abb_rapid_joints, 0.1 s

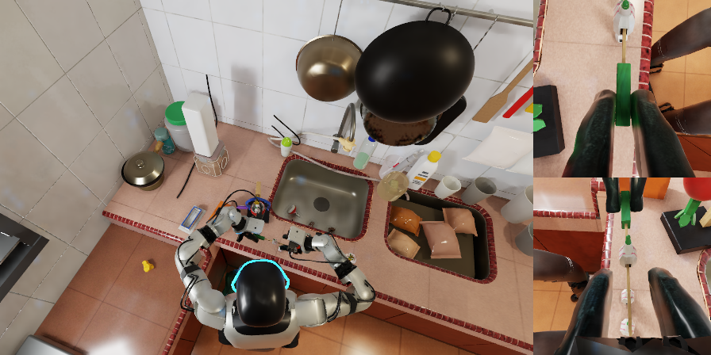R joints -22 -66 19 -23 44 32 46, 257 -88 110, 27 77 -58, 95 -31 3, 28. L joints -75 43 -64 10 -29 23 -71, 288 17 96, -12 -55 -83, -96 29 -4, 10. Camera -105 -2 1131, 54 -2 -84, -1 -100 2
T_ROB_R: MoveAbsJ [-21.6,-66.0,18.9,-22.6,44.2,31.5,46.4], vmax, fine, tool0;
T_ROB_R: g_MoveTo 27.5;
T_ROB_L: MoveAbsJ [-75.1,43.0,-64.2,10.4,-29.0,23.2,-70.6], vmax, fine, tool0;
T_ROB_L: g_MoveTo 10.4;

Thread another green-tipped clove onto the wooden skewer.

T_ROB_R: MoveAbsJ [-11.1,-70.0,11.0,-16.1,48.0,21.6,54.6], vmax, fine, tool0;
T_ROB_R: g_MoveTo 27.8;
T_ROB_L: g_MoveTo 0.0;
